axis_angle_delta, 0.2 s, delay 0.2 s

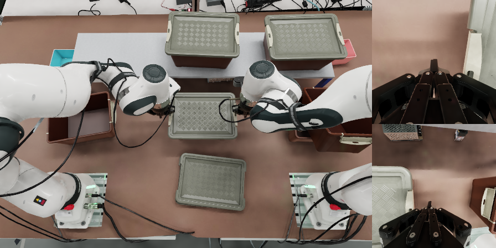R 310 -208 117, -1 -9 -100, -1 -100 9, 0. L 313 166 116, 0 8 -100, -1 -100 -8, 0. Camera -43 32 1036, 32 2 -95, 0 -100 -3

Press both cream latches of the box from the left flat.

right position: -0.1 -0.2 0.2; rotation: 0.08 -0.98 0.20 0.3; gripper: 0.0
left position: -0.1 0.3 0.2; rotation: 0.99 -0.17 0.01 0.3; gripper: 0.0
